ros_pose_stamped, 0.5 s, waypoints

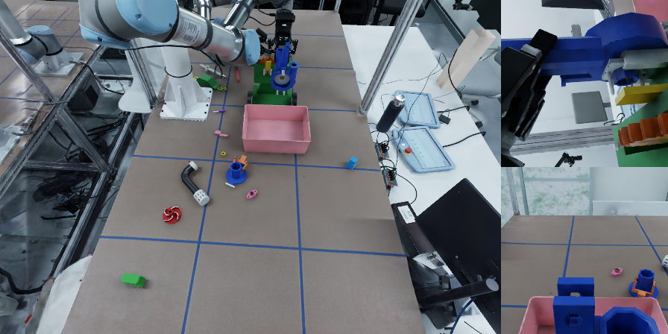R 504 -46 322, -1 -86 -51, -100 1 0, 57. L 454 106 289, 91 -39 -15, -11 12 -99, 44. Camera 420 -1132 1012, -3 57 -82, 100 5 0
right_pose: {position: {x: 0.5035, y: -0.0464, z: 0.3217}, orientation: {x: 0.611, y: -0.616, z: 0.348, w: 0.354}}
right_gripper: {position: 0.0569}
left_pose: {position: {x: 0.4537, y: 0.1064, z: 0.2891}, orientation: {x: -0.396, y: 0.647, z: -0.533, w: 0.375}}
left_gripper: {position: 0.0445}

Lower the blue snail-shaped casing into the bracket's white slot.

right_pose: {position: {x: 0.5035, y: -0.0464, z: 0.3117}, orientation: {x: 0.609, y: -0.620, z: 0.344, w: 0.356}}
right_gripper: {position: 0.0162}
left_pose: {position: {x: 0.4533, y: 0.1062, z: 0.2887}, orientation: {x: -0.397, y: 0.647, z: -0.532, w: 0.375}}
left_gripper: {position: 0.0454}
